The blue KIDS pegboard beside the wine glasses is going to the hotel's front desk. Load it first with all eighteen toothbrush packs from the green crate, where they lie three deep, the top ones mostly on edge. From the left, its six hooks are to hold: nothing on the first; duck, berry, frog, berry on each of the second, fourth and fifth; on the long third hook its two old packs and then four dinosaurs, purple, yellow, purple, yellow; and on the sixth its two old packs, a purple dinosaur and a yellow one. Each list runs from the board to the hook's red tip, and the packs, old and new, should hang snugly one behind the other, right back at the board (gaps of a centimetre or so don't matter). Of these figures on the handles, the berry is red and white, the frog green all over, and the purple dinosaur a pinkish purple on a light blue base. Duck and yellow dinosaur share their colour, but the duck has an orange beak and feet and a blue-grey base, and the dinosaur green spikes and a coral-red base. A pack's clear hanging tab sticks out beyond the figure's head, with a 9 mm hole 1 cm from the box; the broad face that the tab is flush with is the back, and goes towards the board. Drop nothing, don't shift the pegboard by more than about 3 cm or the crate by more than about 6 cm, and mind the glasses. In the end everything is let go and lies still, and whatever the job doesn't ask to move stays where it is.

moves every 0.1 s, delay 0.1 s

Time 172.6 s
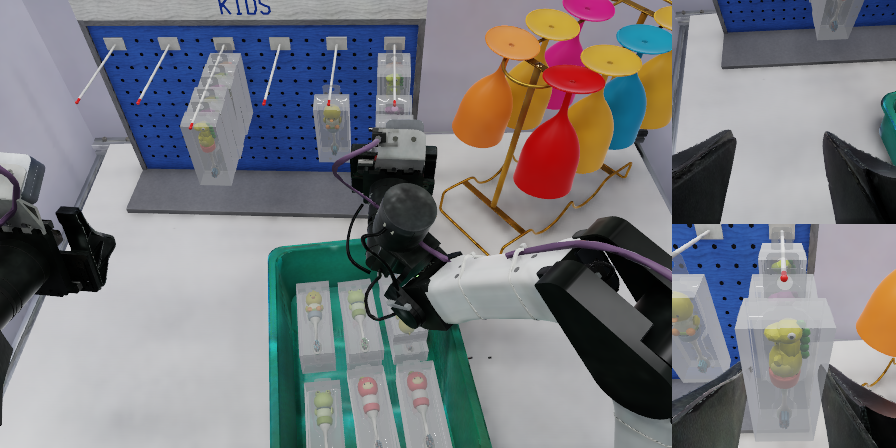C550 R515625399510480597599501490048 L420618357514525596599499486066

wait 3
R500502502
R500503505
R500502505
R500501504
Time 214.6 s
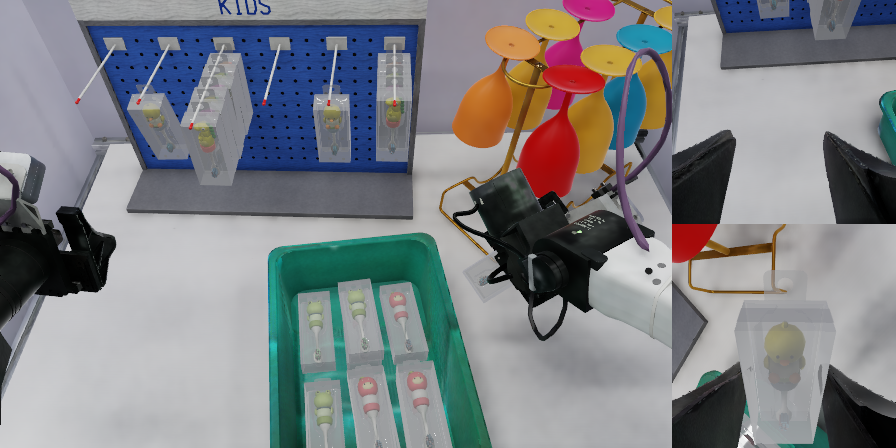C550 R555646367538562569555545429048 L420618357514525596599499485067

R467456532521491492490
R466454532522492491490
R467455531521493492490
R463454530522493492490
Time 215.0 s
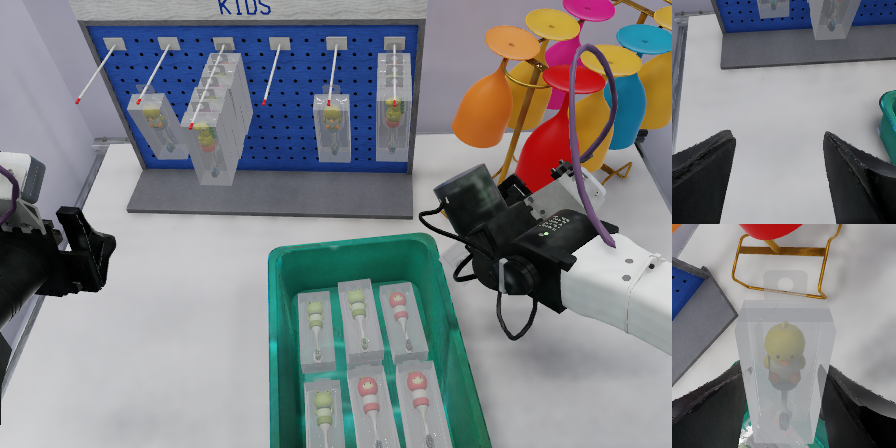C550 R545641372535550579568545442048 L420618357514525596599499485067

R462454529522493492490
R462454528522494493490
R458455527522494492490
R457455526522495492490
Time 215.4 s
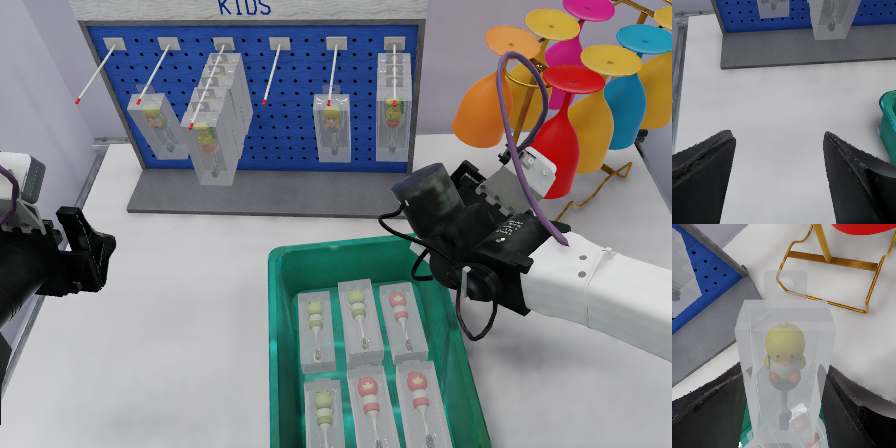C550 R534637378532537587578541454048 L420618357514525596599499485067

R456455525522495493490
R454457523521495493490
R454457521521495493490
R453457520520495493490
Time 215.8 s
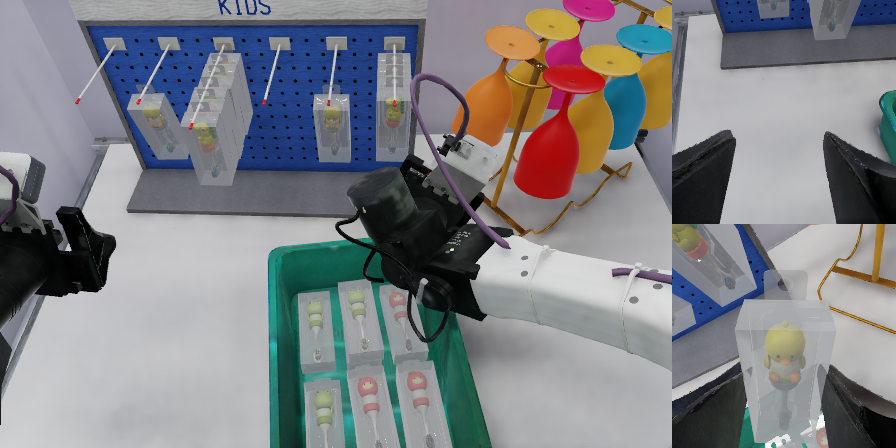C550 R520634383528523593588533465047 L420618357514525596599499485067

R467460515517497497490
R467461514517498498490
R465461514517498498490
R456463515517497496490
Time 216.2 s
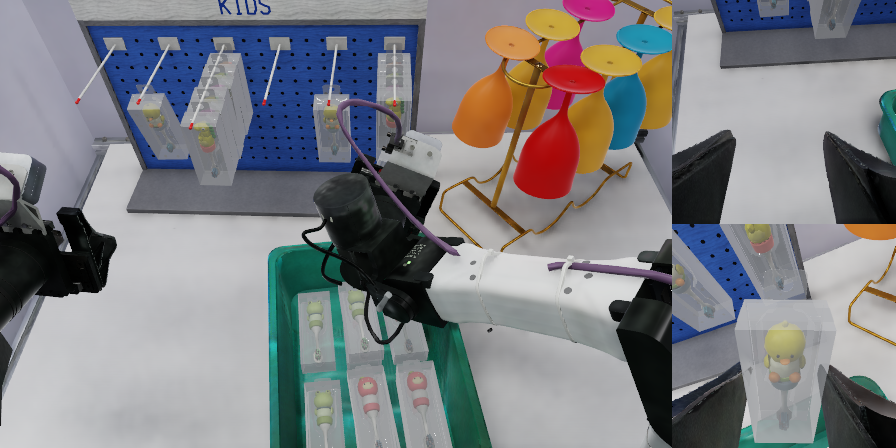C550 R508631387525510596593525474048 L420618357514526596599499485067

R463467511515497498490
R464468509514496497490
R465466509515497497490
R457465511516496497490
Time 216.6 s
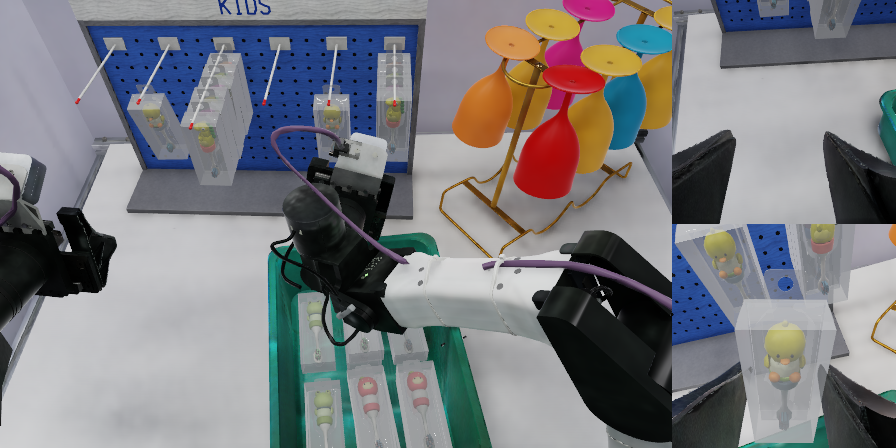C550 R498631390521502598596517479048 L420618357514526596599499485067

R464469507513496499490
R464473505512495497490
R464470506512495496490
R458468508514495496490
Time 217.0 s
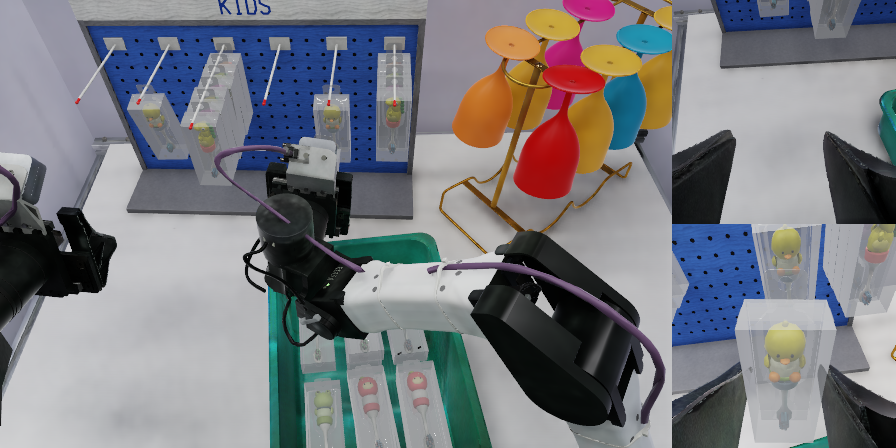C550 R486631392517495598598508483048 L420618357514526596599499485067

R465473506512495497490
R470477507511495497490
R475475509510495498490
R476470513511494500490
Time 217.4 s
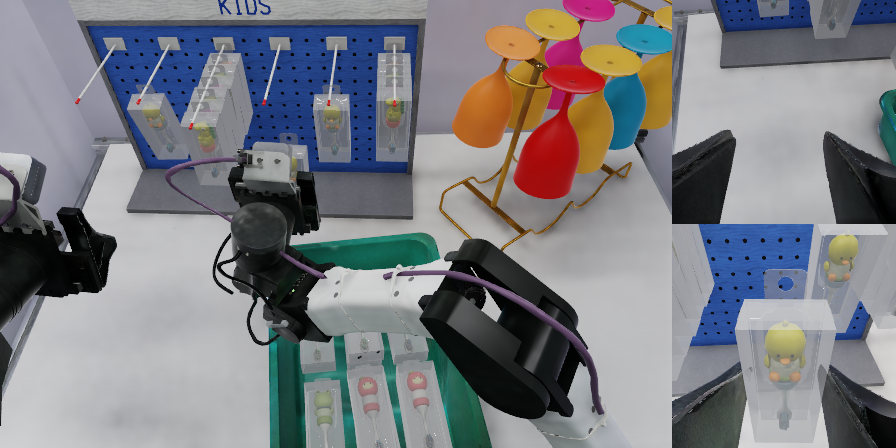C550 R476632394515489598599499485048 L420618357514526596599499485067

R479472511510494501490
R485475511509494502490
R490475512508495503490
R493475513508495505490
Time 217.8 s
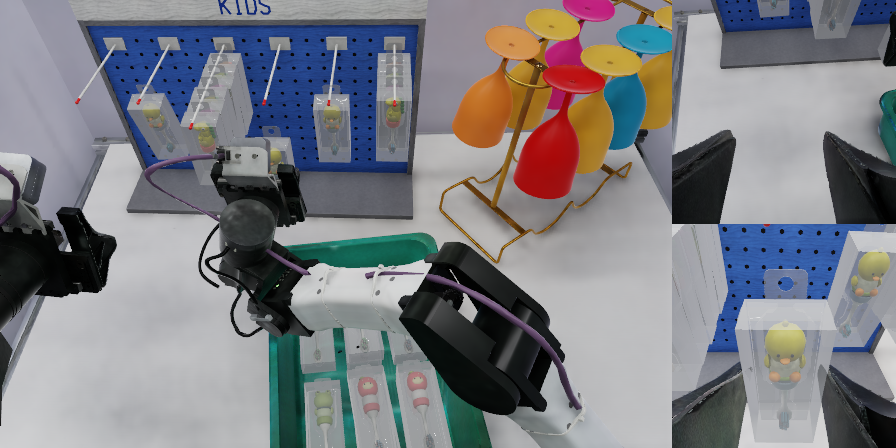C550 R472631397512487598599496487048 L420618357514526596599499485067

R493475513507495505490
R495477514507496504490
R497478516506496504490
R499480517506496504490
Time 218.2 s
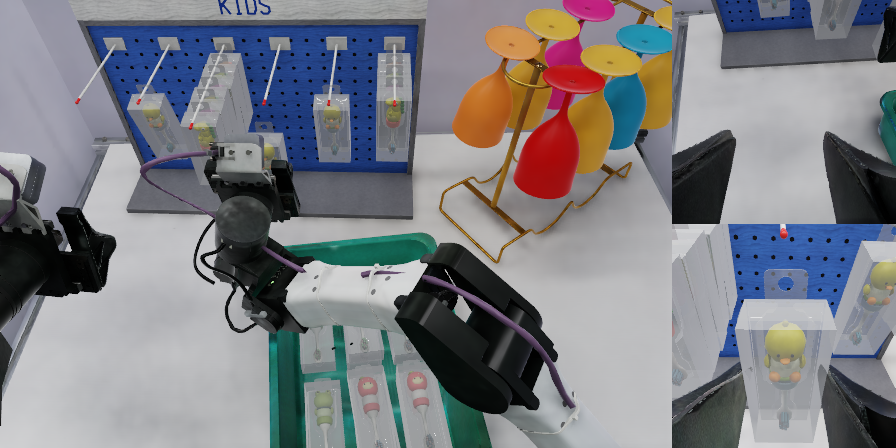C550 R470630399511485598599497488048 L420618357514526596599499486067

R500481514506496503490
R499480511506497504490
R498480508506496504490
R498479507506496505490
